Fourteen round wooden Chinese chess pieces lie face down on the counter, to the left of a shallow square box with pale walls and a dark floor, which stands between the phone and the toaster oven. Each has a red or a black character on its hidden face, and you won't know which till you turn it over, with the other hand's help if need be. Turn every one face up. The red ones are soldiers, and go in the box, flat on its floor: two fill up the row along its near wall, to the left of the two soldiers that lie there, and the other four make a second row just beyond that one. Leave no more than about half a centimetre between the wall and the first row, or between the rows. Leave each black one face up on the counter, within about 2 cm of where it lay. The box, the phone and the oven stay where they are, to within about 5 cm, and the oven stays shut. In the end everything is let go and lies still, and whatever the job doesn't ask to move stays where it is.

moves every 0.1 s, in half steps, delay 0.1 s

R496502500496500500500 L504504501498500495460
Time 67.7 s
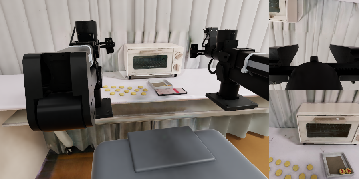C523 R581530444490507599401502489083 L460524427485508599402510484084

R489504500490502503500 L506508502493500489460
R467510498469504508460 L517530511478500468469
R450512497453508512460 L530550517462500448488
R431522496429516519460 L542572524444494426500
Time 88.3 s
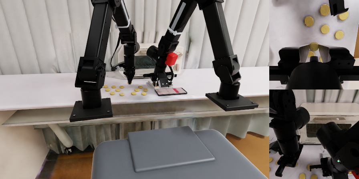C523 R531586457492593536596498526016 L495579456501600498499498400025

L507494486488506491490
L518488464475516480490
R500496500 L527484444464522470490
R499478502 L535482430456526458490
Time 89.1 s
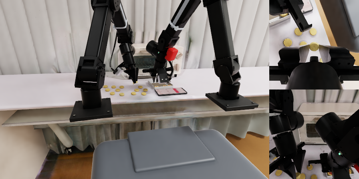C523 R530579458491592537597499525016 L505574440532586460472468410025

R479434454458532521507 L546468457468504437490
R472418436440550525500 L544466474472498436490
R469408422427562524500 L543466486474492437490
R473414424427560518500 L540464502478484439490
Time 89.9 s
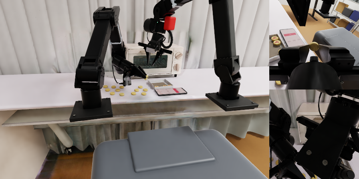C523 R520551442477597489592518466022 L519564437582529450457473414025

R496496492491504501500 L511480523494482476490
R498500495 L507488511496488488490
R498500495 L502492505496492494490
R498500495 L501496503495496496490
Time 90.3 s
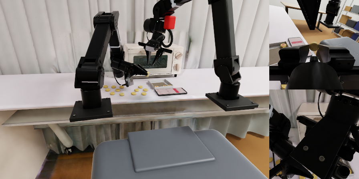C523 R520550441477596486591516463022 L520561440588518457461476411025

R498500495 L500496504497496497490
L501496503494496498490
L501496503494496498490
L501496503
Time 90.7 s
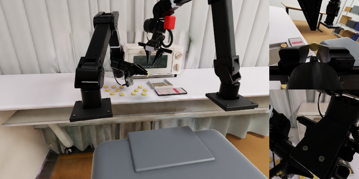C523 R519550440477596485591516463022 L520561440589517457462476411025

hold
hold
hold
hold
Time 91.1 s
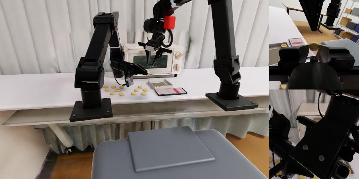C523 R519550440476596484591516462022 L520561440589516458462475411025

R498508499
R494516498
R488542493
R482562491
R483552494 L500500500500500500507
R487532500
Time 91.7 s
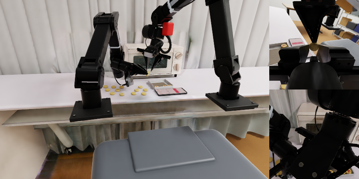C523 R518558439477596483591515462022 L520561440589516458462475411025

R493514502
R496508500
R498504499503500499484
R499502497503500499484
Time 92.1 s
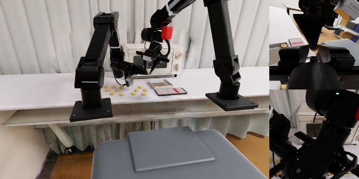C523 R517561439476596484591516462018 L520561440589516458462475411025

R500502500503500499492
hold
hold
hold
R500500500500502500500 L500500500500500500519
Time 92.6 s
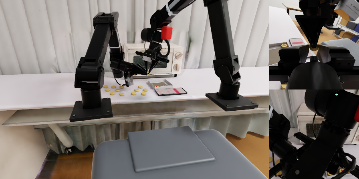C523 R516561439476596485591516462008 L520561440589516458462476411025

R502500501498506499500 L502500501500500500519
R502500501488544493500 L501500498500500500512
R502500501479580488500
R503500499470612483500
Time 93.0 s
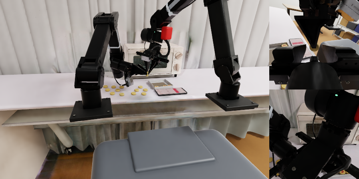C523 R517561439477596485584512447008 L520561440590515458463475411042

R501500498466626481500
R500498500465634481500
R498498499465634481500
R498498499465634481500
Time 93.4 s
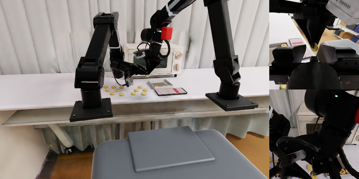C523 R517562439477596483523489403008 L520561440590515458463475411042

R498496499465636481500
R497496501465636481500 L500502500
R497498501465636481500 L501504498
R497498501465634481500
